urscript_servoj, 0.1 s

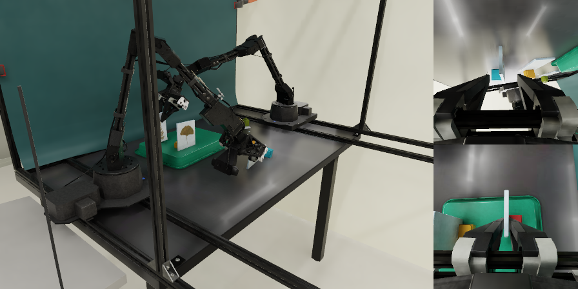R joints -23 33 -17 29 38 -40, 192 138 141, -3 68 -74, 100 1 -3, 5. L joints -40 16 34 -107 -40 -105, -164 68 63, 24 -66 -71, 97 17 16, 40. Camera -745 899 493, 61 -71 -36, -76 -65 0
servoj([-0.4063, 0.5801, -0.2988, 0.4993, 0.6573, -0.6954]) # right
rq_move(235) # right
servoj([-0.7049, 0.2777, 0.5853, -1.8733, -0.7003, -1.8315]) # left
rq_move(86) # left

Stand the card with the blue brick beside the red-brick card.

rq_move(255) # right
servoj([-0.6970, 0.2892, 0.5783, -1.8653, -0.6932, -1.8346]) # left
rq_move(90) # left
